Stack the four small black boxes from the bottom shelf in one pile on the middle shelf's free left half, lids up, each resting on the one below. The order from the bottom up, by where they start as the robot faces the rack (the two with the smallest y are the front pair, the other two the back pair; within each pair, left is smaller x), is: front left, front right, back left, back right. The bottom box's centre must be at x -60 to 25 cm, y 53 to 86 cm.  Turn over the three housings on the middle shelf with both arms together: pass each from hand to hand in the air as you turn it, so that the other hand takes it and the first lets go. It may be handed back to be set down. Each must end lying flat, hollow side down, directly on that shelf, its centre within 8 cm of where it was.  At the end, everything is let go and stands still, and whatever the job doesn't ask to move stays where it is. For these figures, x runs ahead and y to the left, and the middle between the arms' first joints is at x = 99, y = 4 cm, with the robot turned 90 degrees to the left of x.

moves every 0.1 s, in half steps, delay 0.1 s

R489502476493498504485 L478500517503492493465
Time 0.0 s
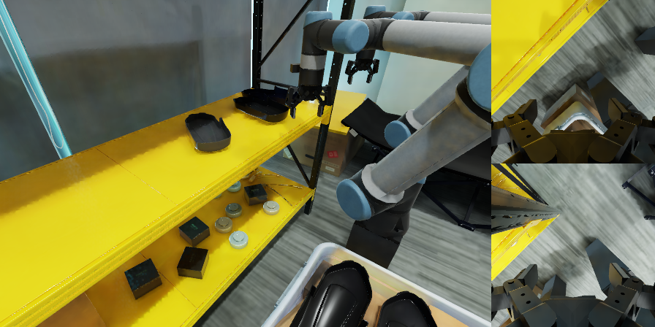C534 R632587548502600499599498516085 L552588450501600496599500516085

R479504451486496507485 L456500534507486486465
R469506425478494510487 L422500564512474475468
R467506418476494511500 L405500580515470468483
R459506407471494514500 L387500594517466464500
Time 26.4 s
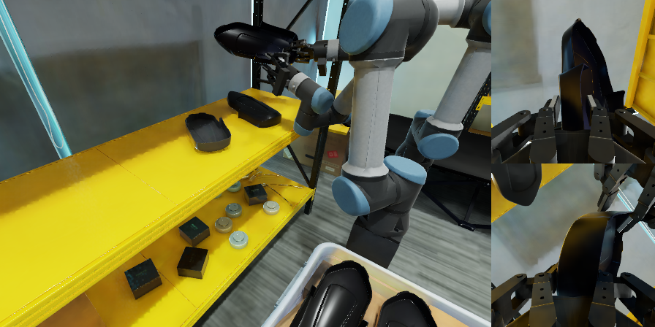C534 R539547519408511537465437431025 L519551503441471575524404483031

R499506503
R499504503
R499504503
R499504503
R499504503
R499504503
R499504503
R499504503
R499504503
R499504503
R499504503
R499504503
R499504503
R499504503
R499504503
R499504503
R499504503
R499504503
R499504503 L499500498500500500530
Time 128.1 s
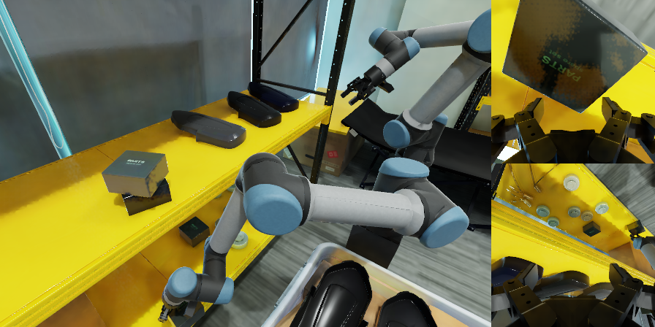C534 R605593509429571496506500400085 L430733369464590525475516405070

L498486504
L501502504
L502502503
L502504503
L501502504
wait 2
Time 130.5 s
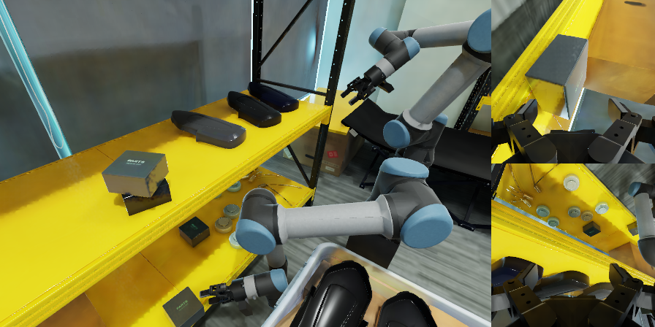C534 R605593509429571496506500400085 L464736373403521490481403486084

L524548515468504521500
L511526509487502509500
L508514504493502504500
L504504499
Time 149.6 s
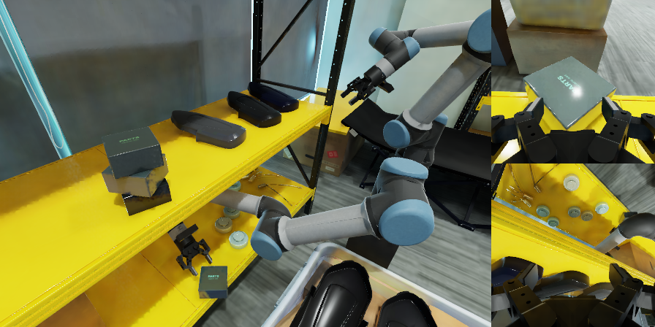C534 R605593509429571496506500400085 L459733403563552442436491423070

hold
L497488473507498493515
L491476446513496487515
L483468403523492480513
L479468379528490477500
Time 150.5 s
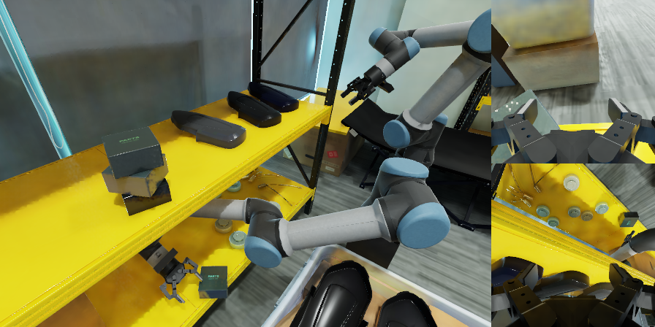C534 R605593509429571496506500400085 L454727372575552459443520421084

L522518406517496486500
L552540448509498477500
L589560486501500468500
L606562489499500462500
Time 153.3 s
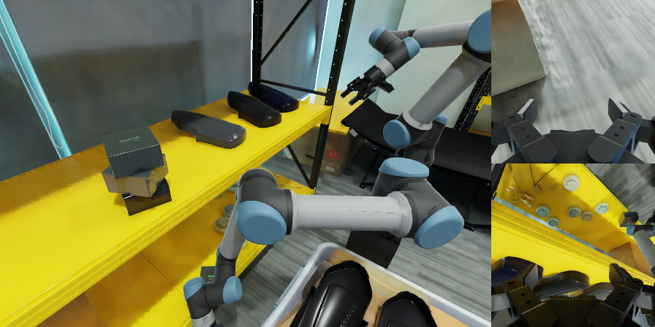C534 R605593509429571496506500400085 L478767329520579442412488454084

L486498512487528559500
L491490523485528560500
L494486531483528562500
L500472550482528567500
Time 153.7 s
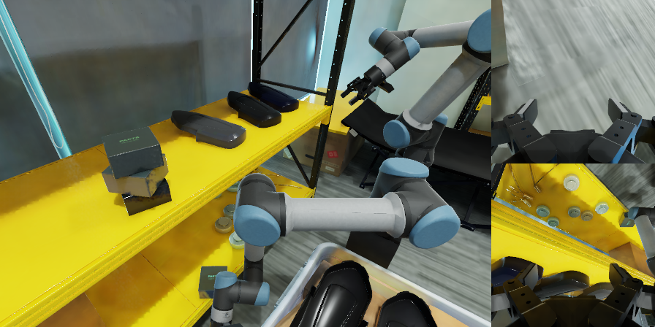C534 R605593509429571496506500400085 L476766331484575435416456469084

L503464563482526570500
L514448589482528574500
L519438605483528576500
L531428629487530578500
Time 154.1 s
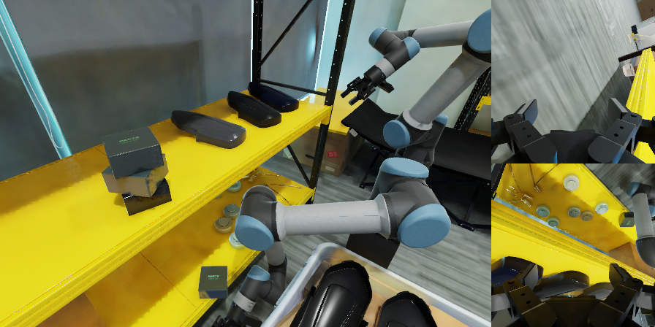C534 R605593509429571496506500400085 L478757346439546435446417491084

L536426637492532578500
L539436642497532572500
L536446640501532562500
L522464613503524544500
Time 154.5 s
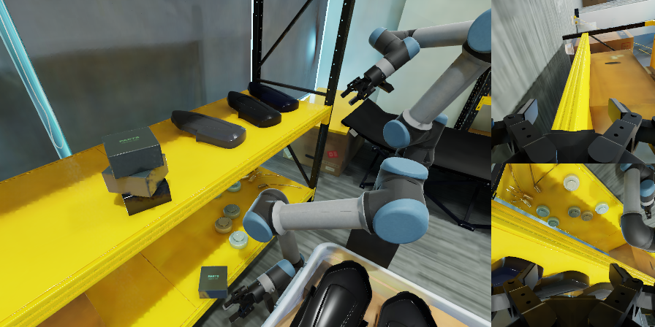C534 R605593509429571496506500400085 L485745371415510449488401500084

L514478587502518528500
L504492543501508512500
L502498521501504504500
hold
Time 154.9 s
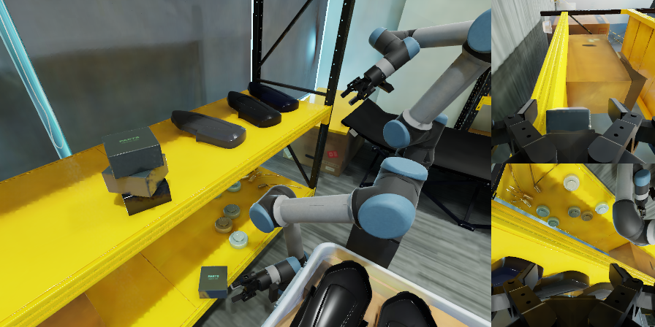C534 R605593509429571496506500400085 L487742381410500456500400500084

hold
L477500501
L453500502
L441500501
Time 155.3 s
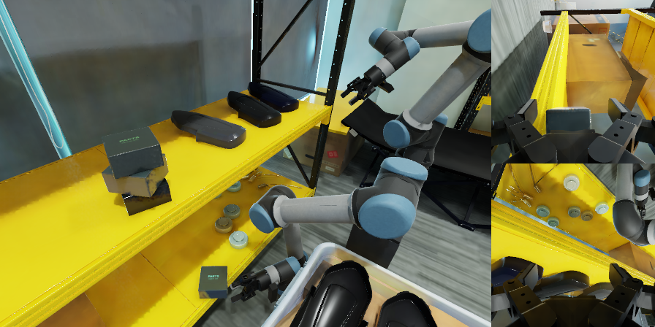C534 R605593509429571496506500400085 L485742381410500456500400500084

L442498503
L462496504501500502460
L478494503501500502460
L492494503501500502460
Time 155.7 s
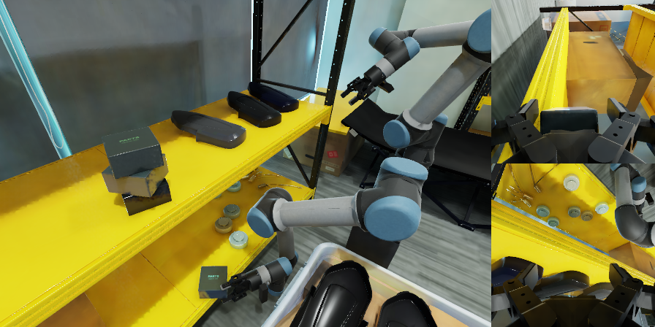C534 R605593509429571496506500400085 L477743381410500456499400500066

L492494503501500502460
L493496504501500502460
L493496504501500502460
L495496503500500500460
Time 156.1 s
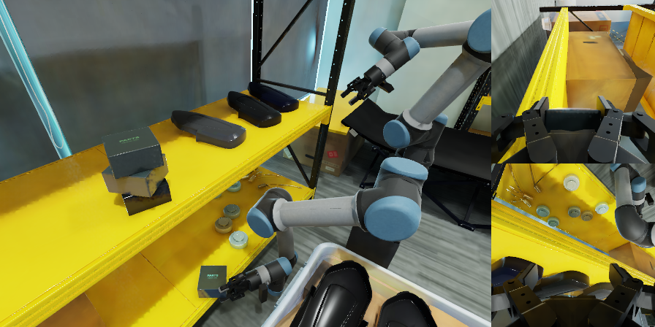C534 R605593509429571496506500400085 L476742381410500456500400500057

L497496502
hold
hold
hold
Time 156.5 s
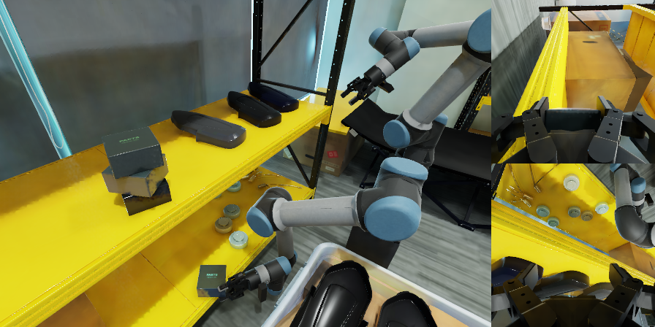C534 R605593509429571496506500400085 L476742382410500456500400500057

hold
L498472497
L494442492
L473414477499508506490
L454410463499514510490
L438394443496522515490
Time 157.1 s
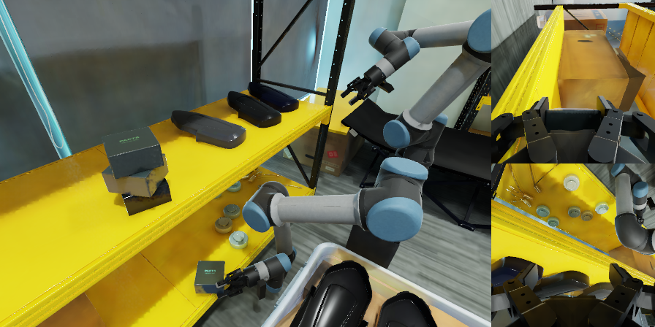C534 R605593509429571496506500400085 L472730379408498460502400501057

L436382432494522516490
L439368423491520516490
L447364420493516514490
L463360419495506511490
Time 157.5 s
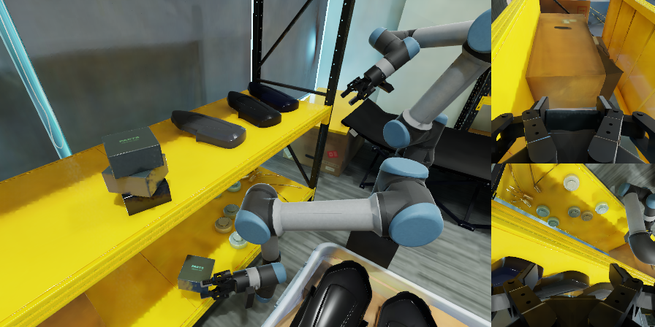C534 R605593509429571496506500400085 L461707366405487472512401504057

L473358420496500508490
L492358419498488504490
L505358417499482503490
L524362414503474501490
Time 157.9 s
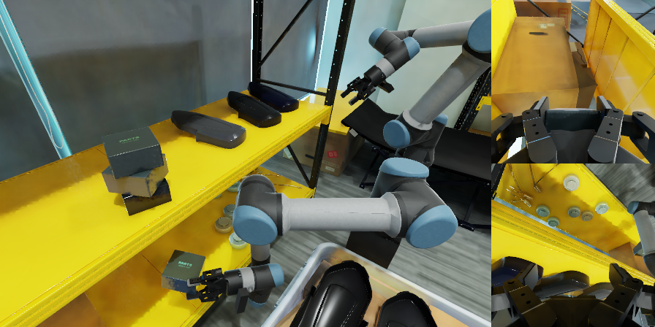C534 R605593509429571496506500400085 L457685353406484470515401506057

L534364410503470498490
L545366410503468498490
L551368411505466497490
L556366415506468498490
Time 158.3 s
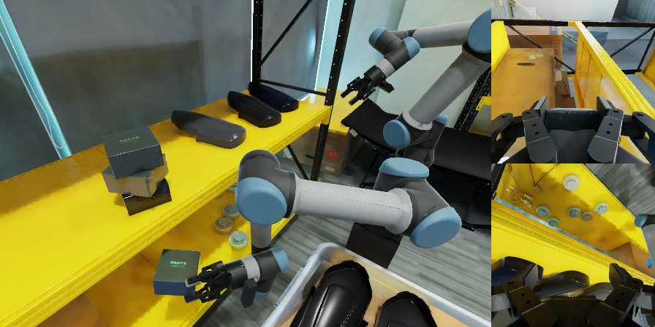C534 R605593509429571496506500400085 L465657336414485451513401507057

L557366419506470498490
L545356434506476501490
L535350448506480501490
L517340467507488503490
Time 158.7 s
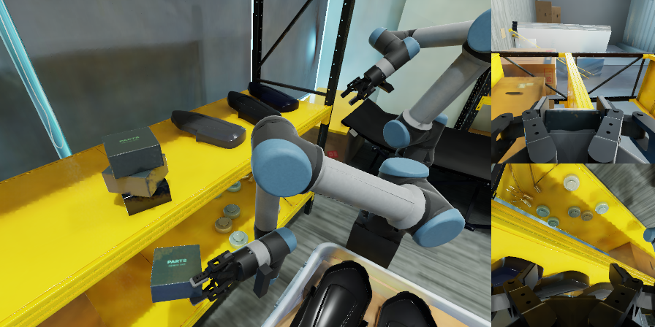C534 R605593509429571496506500400085 L473632324423488437512401505057

L506338479505494504490
L491336494505500504490
L485338503505504504490
L478338514505508504490
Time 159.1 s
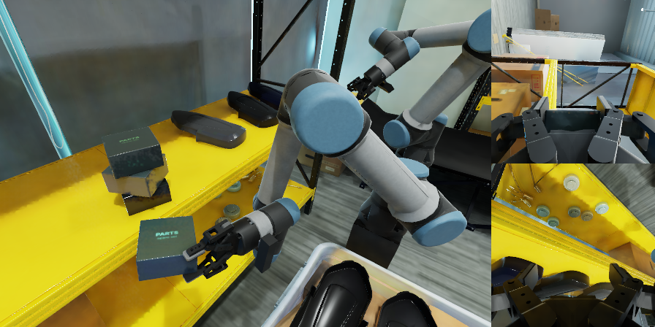C534 R605593509429571496506500400085 L472606322425488435513401502057

L473340521505510504490
L465346533506514506490
L458348542509516506490
L442364565507522503490
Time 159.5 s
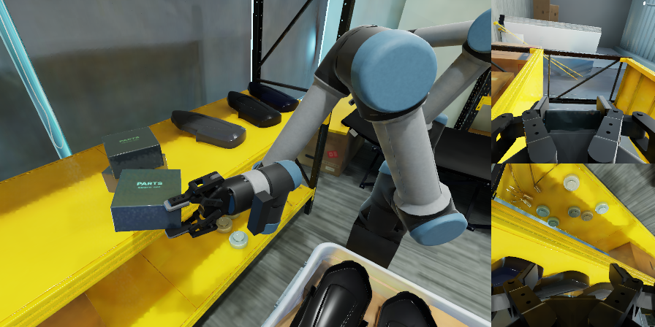C534 R605593509429571496506500400085 L466574327420489441516401497057

L432376582506526498490
L419418602498532487490
L416448612491532479490
L429482595486528476490
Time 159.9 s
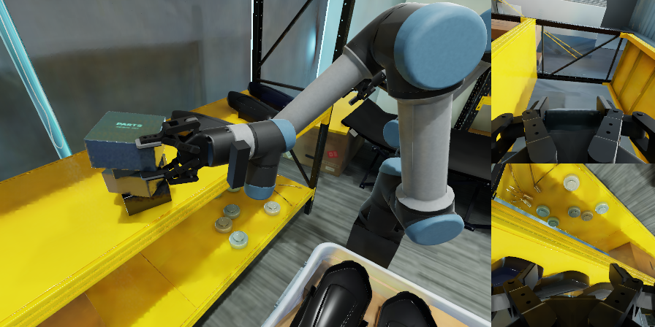C534 R605593509429571496506500400085 L453558343410495456509401494057

L446494574487520480490
L475500538492510488490
L489498519495504496490
L498496504
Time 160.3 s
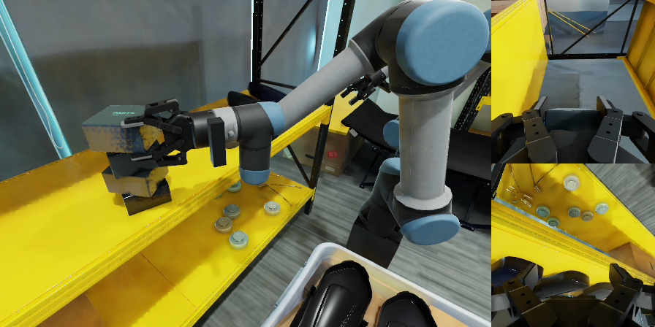C534 R605593509429571496506500400085 L446557352407500464500400500057

hold
hold
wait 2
L491510516
L483518528
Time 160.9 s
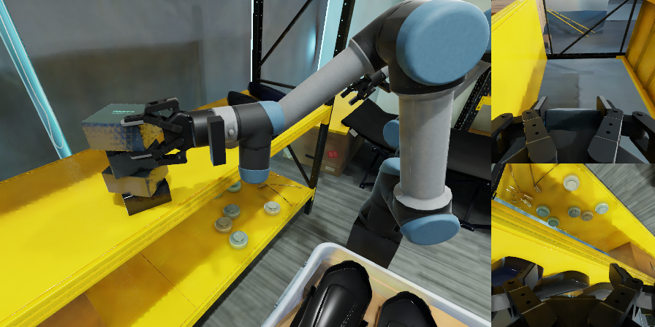C534 R605593509429571496506500400085 L446557353407500464500400500057

L477524537
L477524537
L482522527
L488518518
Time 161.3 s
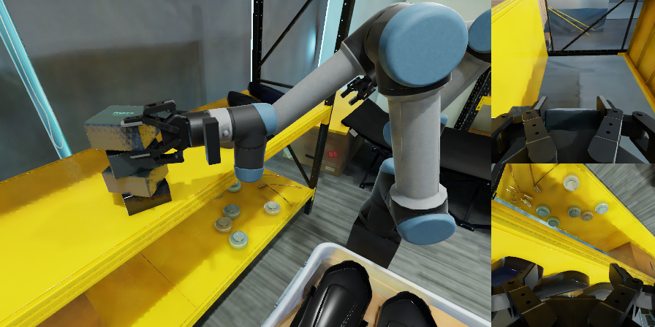C534 R605593509429571496506500400085 L442560359407500464500400500057

L494512506500500500527
L498510504500500500527
L500506500500500500527
L499506498502500499520
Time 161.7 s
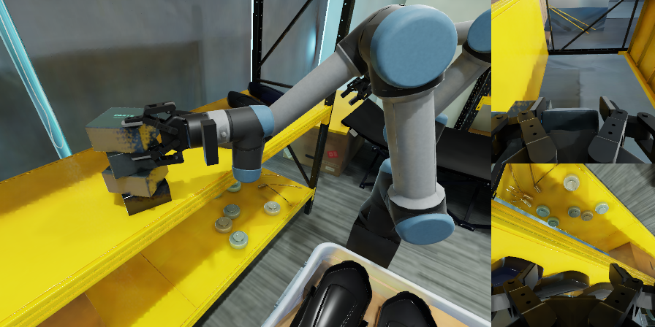C534 R605593509429571496506500400085 L442561360407500464500400500071

L523504492502500499507
L547504483
L576498473
L583494469
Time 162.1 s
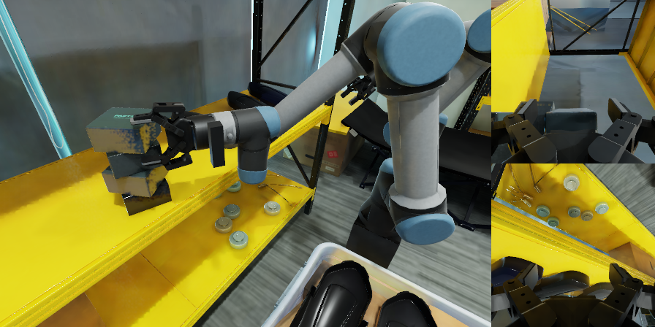C534 R605593509429571496506500400085 L448562358407500465500400500084

L590494459
L593494452
L578496455
L562496466
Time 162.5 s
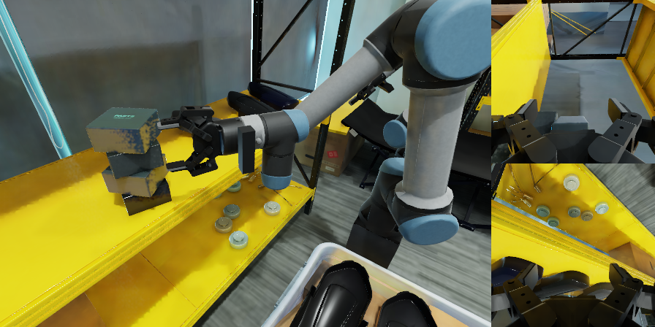C534 R605593509429571496506500400085 L464561351406500465500400500084

L531498482
L515500490
L504500495
L502500496
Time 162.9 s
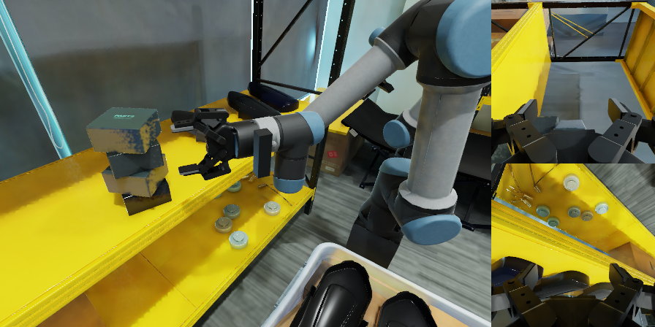C534 R605593509429571496506500400085 L467561349407500464500400500084

L502500496
L502500496
hold
hold
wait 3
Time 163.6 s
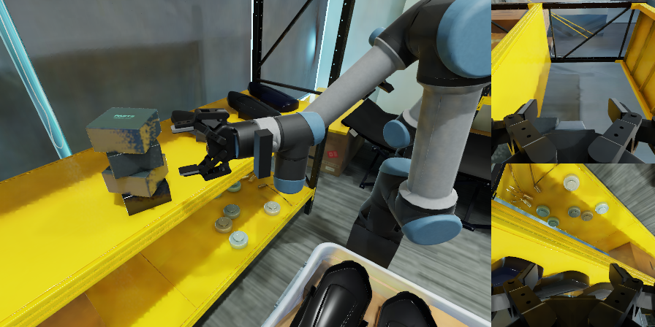C534 R605593509429571496506500400085 L467561349407500464500400500084

hold
hold
hold
hold
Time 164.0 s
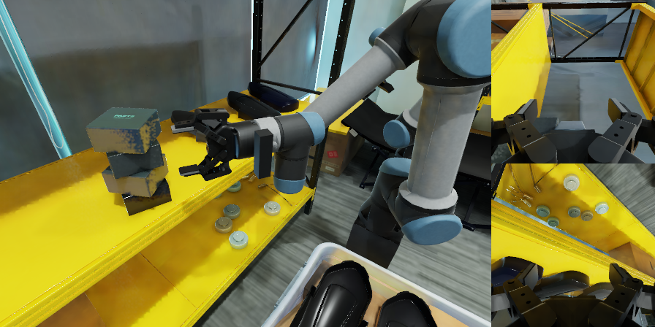C534 R605593509429571496506500400085 L467561349407500464500400500084

hold
hold
hold
hold
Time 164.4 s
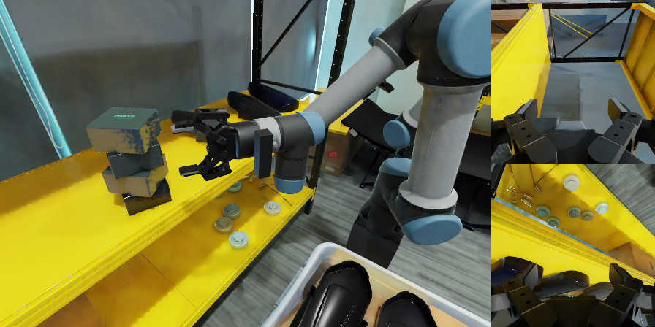C534 R605593509429571496506500400085 L468561349407500464500400500084

done
